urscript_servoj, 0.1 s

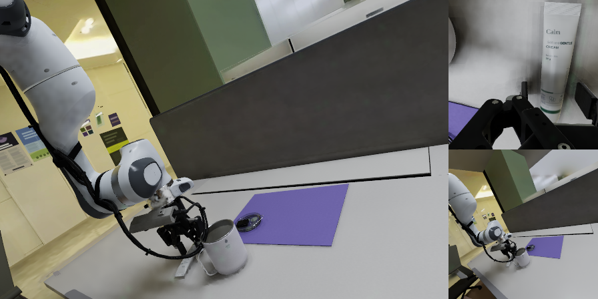R joints 13 35 4 -133 -12 169 9, 473 168 15, 0 0 -100, -31 95 0, 57. Camera 111 -434 382, 72 66 -20, 55 -73 -40
servoj([0.2353, 0.6058, 0.0736, -2.3245, -0.2054, 2.9561, 0.1642])
rq_move(89)

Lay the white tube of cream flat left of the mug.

servoj([0.2254, 0.5791, 0.0837, -2.3348, -0.2006, 2.9373, 0.1586])
rq_move(90)
